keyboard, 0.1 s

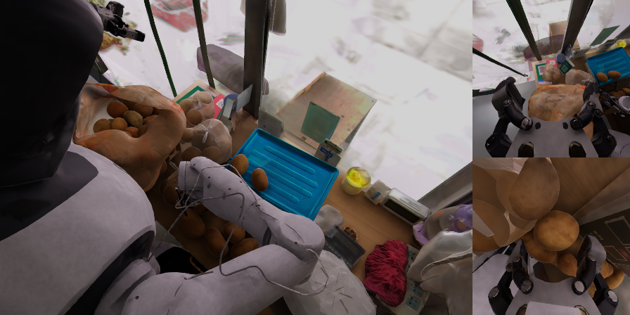R -120 903 373, -7 99 9, 100 7 3, 101. L -287 469 731, 66 57 49, 61 -1 -80, 120. Camera 958, 0 85 53, 100 0 0

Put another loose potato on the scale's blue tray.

R> f4 x5
